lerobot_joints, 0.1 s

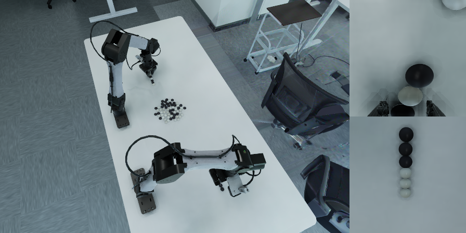R joints -14 113 96 -74 0 75, 359 -322 123, -1 0 -100, -100 0 1, 93. L joints 40 110 68 -48 0 -68, 255 445 17, 0 0 -100, 95 31 0, 29. Camera 88 -423 994, 18 46 -87, 93 -37 0
{"right_j1.pos": -14.5, "right_j2.pos": 112.6, "right_j3.pos": 96.4, "right_j4.pos": -74.3, "right_j5.pos": 0.3, "right_j6.pos": 75.3, "right_grip.pos": 99, "left_j1.pos": 39.9, "left_j2.pos": 110.5, "left_j3.pos": 68.4, "left_j4.pos": -48.0, "left_j5.pos": -0.3, "left_j6.pos": -68.4, "left_grip.pos": 31}

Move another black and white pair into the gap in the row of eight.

{"right_j1.pos": -14.5, "right_j2.pos": 112.6, "right_j3.pos": 96.4, "right_j4.pos": -74.3, "right_j5.pos": 0.3, "right_j6.pos": 75.3, "right_grip.pos": 100, "left_j1.pos": 40.0, "left_j2.pos": 111.4, "left_j3.pos": 68.4, "left_j4.pos": -48.1, "left_j5.pos": -0.2, "left_j6.pos": -67.9, "left_grip.pos": 32}
